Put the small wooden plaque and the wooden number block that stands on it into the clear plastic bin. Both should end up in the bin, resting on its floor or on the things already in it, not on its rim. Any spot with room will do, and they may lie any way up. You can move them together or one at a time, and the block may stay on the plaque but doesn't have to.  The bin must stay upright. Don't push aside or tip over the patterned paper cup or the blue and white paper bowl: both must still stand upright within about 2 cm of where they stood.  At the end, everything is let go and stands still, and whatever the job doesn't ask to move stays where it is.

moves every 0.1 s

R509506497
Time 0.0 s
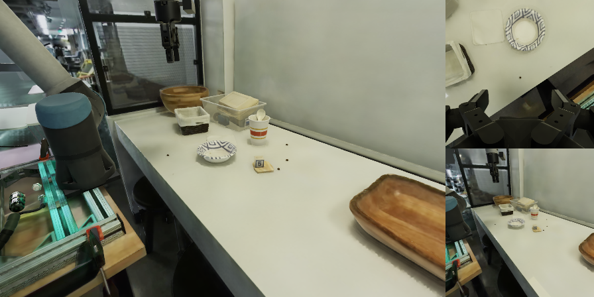C526 R459512438501600499501499400085

R518511493
R536523486
R551534480500501501500
R566545474
R577552469500502501500
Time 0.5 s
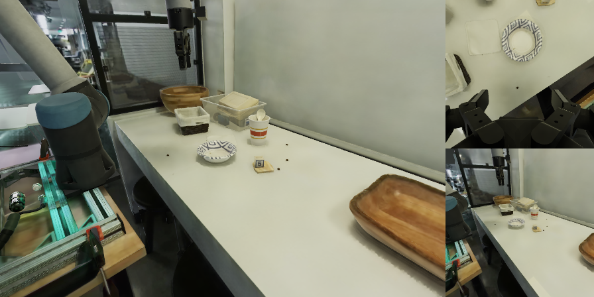C526 R469518434502600499501499400085

R583557466
R587559465500503501500
R588561464501503501500
R589562464501503501500
R588564464501503501500
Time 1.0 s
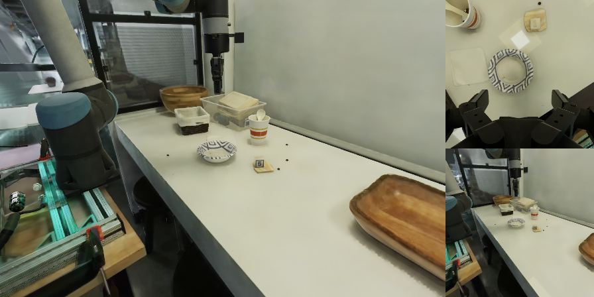C526 R498536424501600500498500400085

R587566465501503501500
R583571466500503501500
R579576468
R567579472
R556582477500502501500
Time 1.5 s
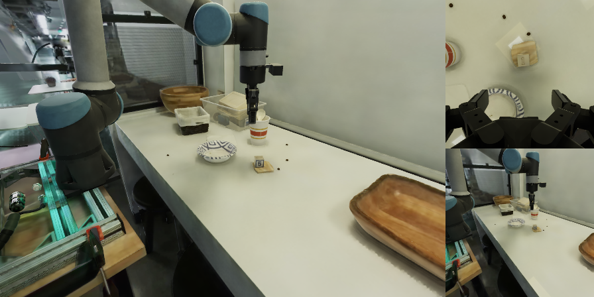C526 R522557414500600500495500400085

R539572483
R525562489
R514543493
R507528496
R502516498
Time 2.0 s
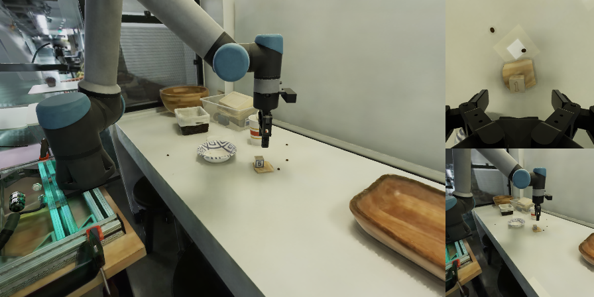C526 R531573411500600500494500400085

R499509499
R498506499
R497504500
R497503500
R498502500
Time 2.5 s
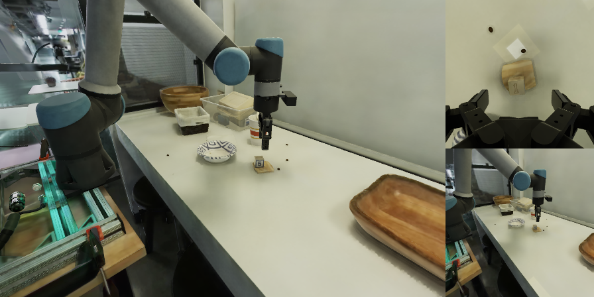C526 R531575411500600500494500400085

hold
hold
hold
hold
R497508502500497500487
R493516505500495500487
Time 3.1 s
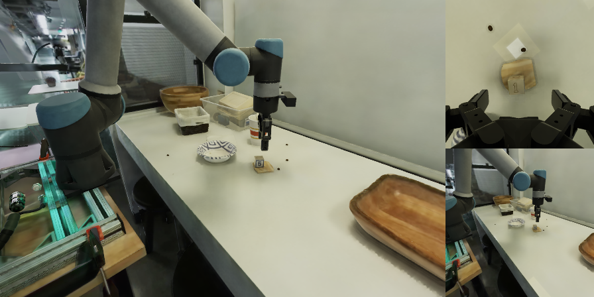C526 R530575411499600500495500400085

R492531506500490499466
R492543507500486499466
R494544505500487499474
R496542504500491500479
R498530503500494500488
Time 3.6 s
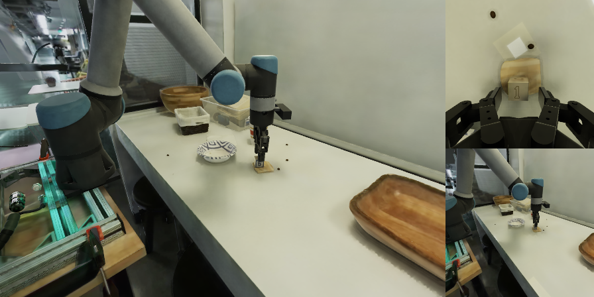C526 R528587412500600500506500400051

R499519502500497500500
R499510502
R500505502
R500502501
hold
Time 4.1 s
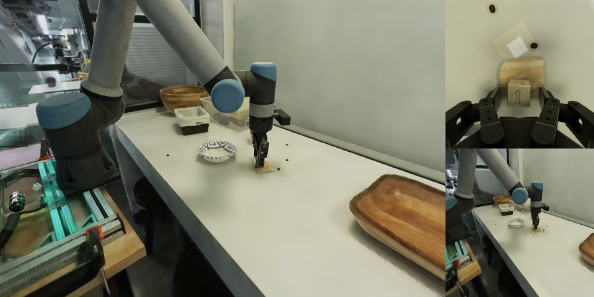C526 R528590412500600500507500400051

hold
hold
hold
R500499500500500500460
R500499500500500500460
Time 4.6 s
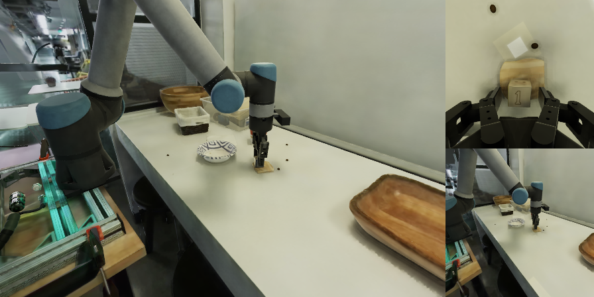C526 R528590413500600500508500400051

R500499500500500500460
hold
R500499500500500500460
R500499500500500500472
R500499500500500500472
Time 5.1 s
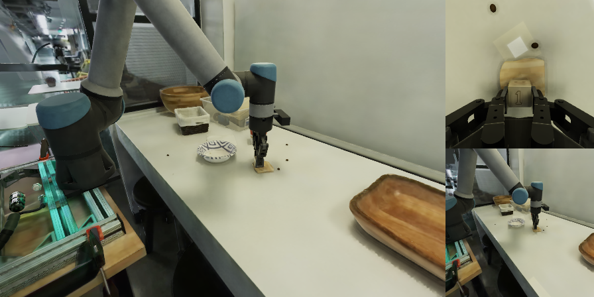C526 R528590413500600500508500400028

R500499500500500500472
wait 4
R501488500
R501476500
R500452504500501500490
R499431507500502500490
R498411512500505500490
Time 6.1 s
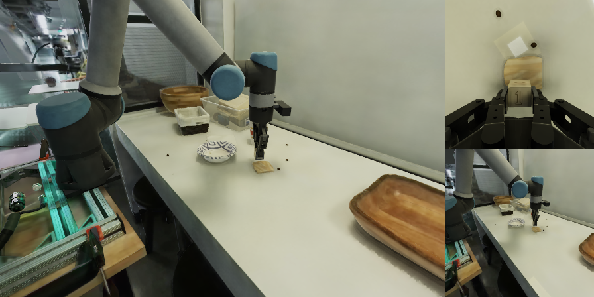C526 R528581413499600500507500400028

R496398515499508500490
R492394528499512500490
R488395540498514500490
R482411561498516501490
R477428578497518501490
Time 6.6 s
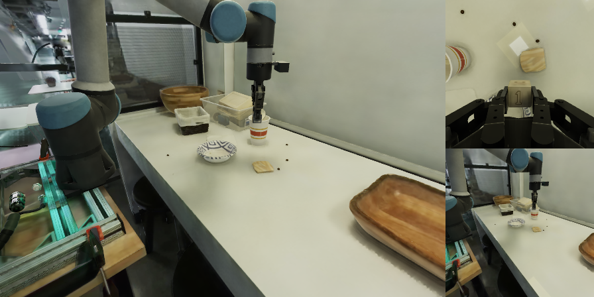C526 R525551423499600499495499400028

R473451593497519501490
R470470603497520501490
R468485608497521501490
R468495611497522501490
R467501613496522501490
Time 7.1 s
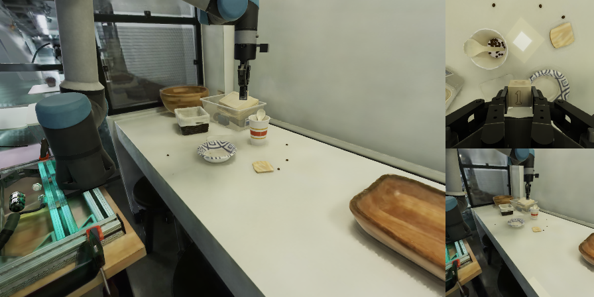C526 R516541454497600496475496403028

R467504614496523501490
R467505615496523502490
R467506615496523502490
R467506615497523502490
R466506615497523502490
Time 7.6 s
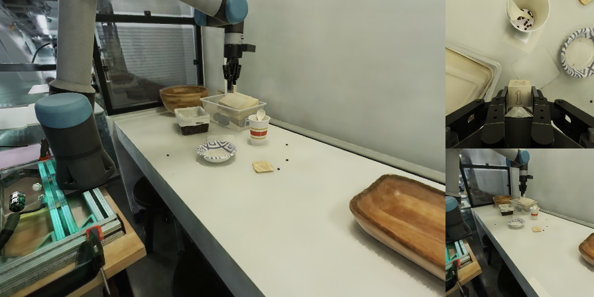C526 R507542485495600494455492411028

R466506615497522501490
R466505616497522501490
R466505616497521501490
R466505616497520501490
R466506616497518502490
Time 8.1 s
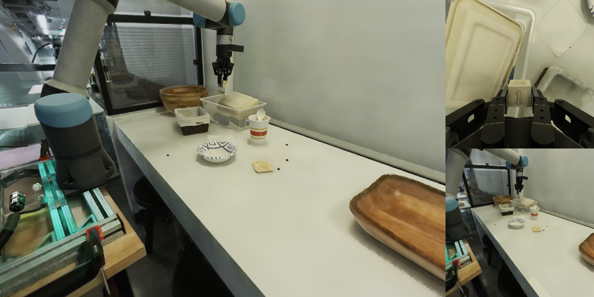C526 R497542520492599493436490424028

R466507615497517502490
R467512610497514502490
R469516604498512501490
R474519585498509501490
R479521568499506500490
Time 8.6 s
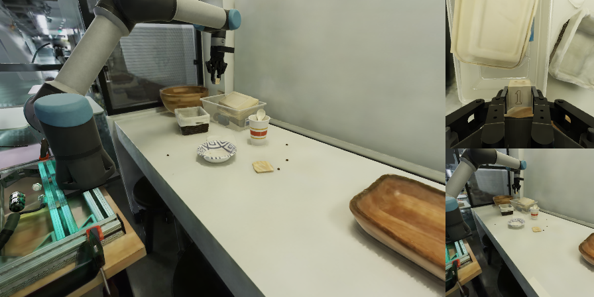C526 R487544555490599492425487435028

R486518545499503500490
R491514527
R495510515
R498508507
R499506504
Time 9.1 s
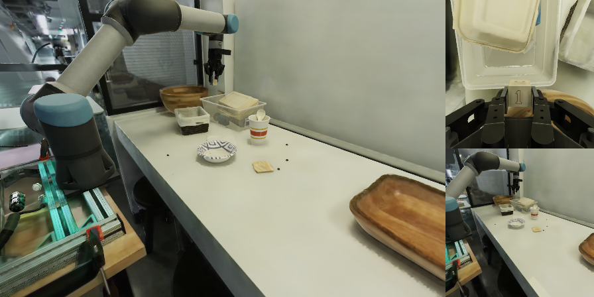C526 R484547564490599492424487437028

R500506502
R500505501
R501504500
R501502500
hold
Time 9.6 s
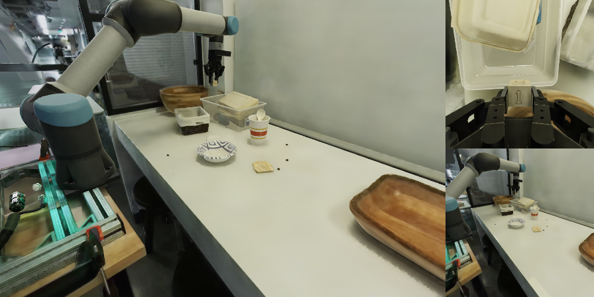C526 R484549564490599491424486437028

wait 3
R501510494
R503521489
R504537482
R504548477
R502557478
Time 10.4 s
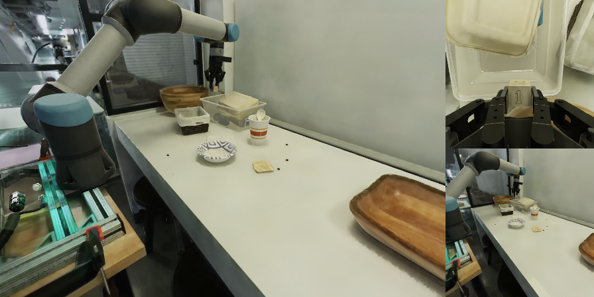C526 R484557561489599491424486437028

R499563481
R497566485
R495568488
R494565490
R494563491
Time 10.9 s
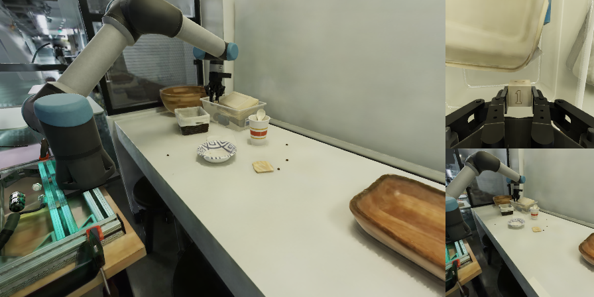C526 R484577557490599491423487437028

R494554493
R495545494
R496531496500499501514
R497520497500499501512
R498512498500499501512
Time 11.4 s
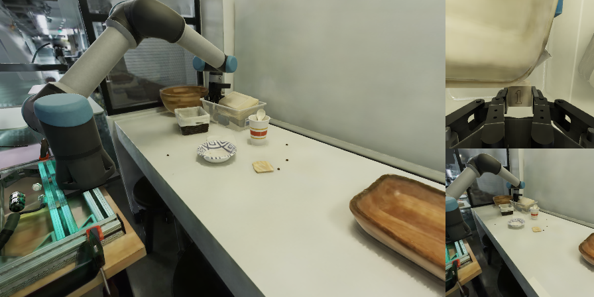C526 R482588555490599492424487437028

R499507498500500500512
R499505498500500500512
R499503498
R500502499
hold
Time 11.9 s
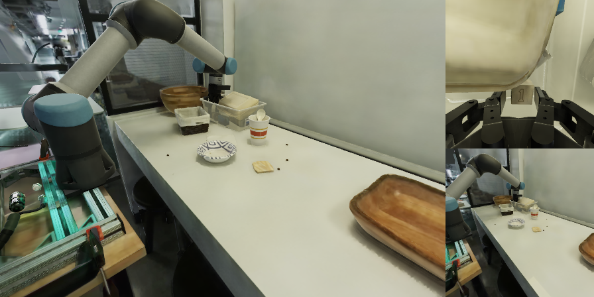C526 R482590555489599492424486437040

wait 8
R501488501
R502477502
R505453504
R507431507
R510411509
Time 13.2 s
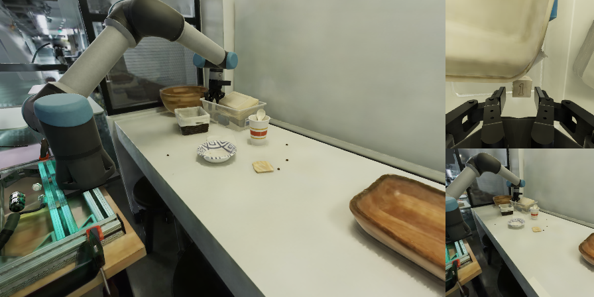C526 R483582556489599491424486437040

R511396511
R515390504500501500500
R517388497499502500500
R524408468496507500506
R529428442493512501506
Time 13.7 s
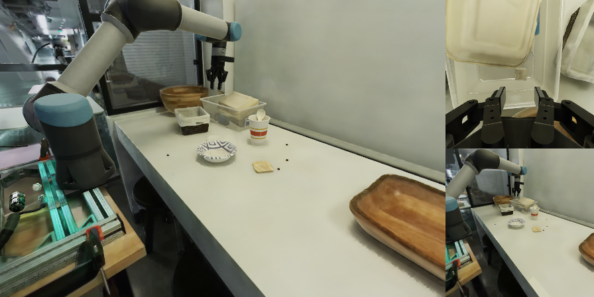C526 R488553555488599489422484439040

R533452419490518502511
R535470404488523502511
R535482395486527503511
R535489391484530503509
R534492389482533504511
